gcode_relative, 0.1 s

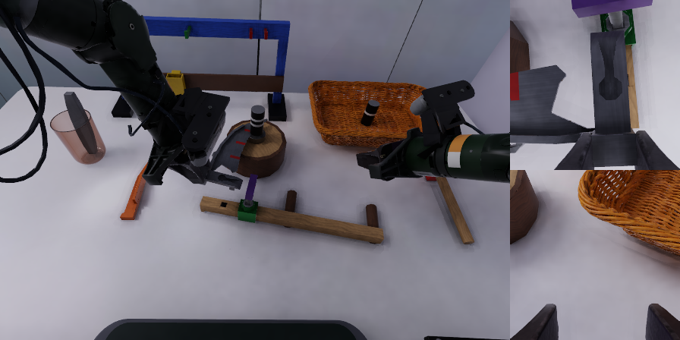R 318 -240 98, 64 39 -66, 47 -88 -6, 49. L 278 61 94, -6 -33 -94, -97 24 -2, 24. Camera -19 -18 439, 65 -3 -76, 0 -100 3

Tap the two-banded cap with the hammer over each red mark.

T1 G91 G1 X-2.2 Y-7.2 Z-1.3 A-0.3 B0.5 C-1.1 S50.4
T2 G91 G1 X0.4 Y0.0 Z0.3 A0.3 B0.0 C0.0 S0.0
